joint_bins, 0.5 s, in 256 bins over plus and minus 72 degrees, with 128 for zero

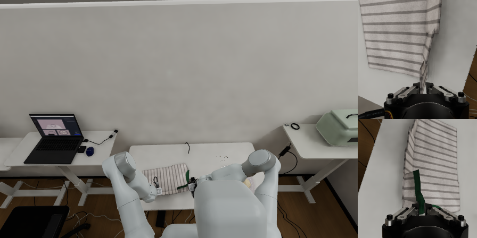R joints 42 69 -107 110 62 -31 9, 442 20 131, 37 32 -87, 88 17 44, 11. L joints -54 -67 145 -115 -85 23 -25, 405 342 84, 32 28 -90, -92 -15 -37, 12. Camera -82 76 1356, 70 0 -72, -2 -100 -2

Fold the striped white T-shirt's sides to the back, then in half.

133 139 125 100 131 142 96 0 131 116 129 167 139 122 203 0
